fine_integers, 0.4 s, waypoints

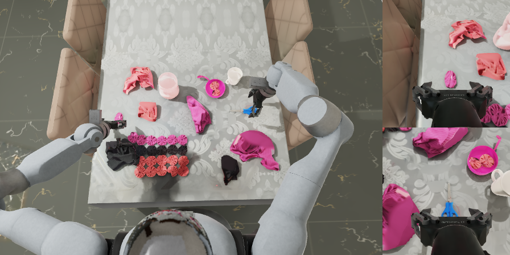R 582 -301 50, 2 23 -97, 100 -8 0, 100. L 540 321 47, 56 -6 -82, -11 -99 0, 101. Camera 56 -40 1236, 34 1 -94, -2 -100 -1
58193,-30112,4972,-21834,-20222,-2492,9987,53976,32090,4683,29631,-1571,9209,10129

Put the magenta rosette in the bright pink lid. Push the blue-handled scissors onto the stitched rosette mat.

58533,-30123,4139,-21759,-20280,-2357,10050,54219,32207,4321,29654,-1571,9258,10143
